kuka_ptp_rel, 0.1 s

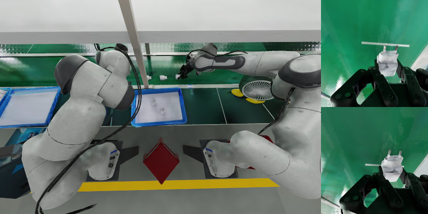R joints 140 -68 -123 -99 -33 142 -70, 646 -178 22, -1 52 -86, -100 0 1, 39. L joints -50 60 50 -100 -17 138 -93, 648 422 21, 0 51 -86, -100 0 1, 39. Camera 70 9 723, 36 -1 -93, -2 -100 0

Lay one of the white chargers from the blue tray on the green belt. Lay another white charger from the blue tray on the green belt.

R: PTP_REL {A1 -0.65, A2 0.68, A3 -0.10, A4 -1.70, A5 -0.64, A6 2.34, A7 0.40}
R: GRIP(71.6)
L: PTP_REL {A1 -0.61, A2 -0.32, A3 0.29, A4 -1.06, A5 -0.20, A6 1.29, A7 -0.61}
L: GRIP(72.2)
